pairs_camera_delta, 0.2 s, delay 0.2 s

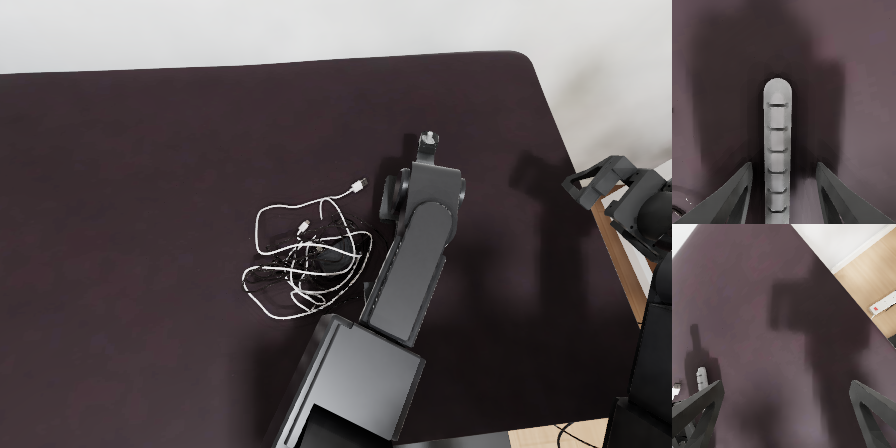R 361 -29 489, -10 -23 97, 82 53 21, 99. L 123 -19 599, 5 14 99, 98 19 -7, 48. Camera 561, 3 -36 -93

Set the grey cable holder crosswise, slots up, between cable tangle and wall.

L: position x=-3 y=-1 z=+1 rotation rx=+0.1 ry=-0.8 rz=+1.0 grip=-48
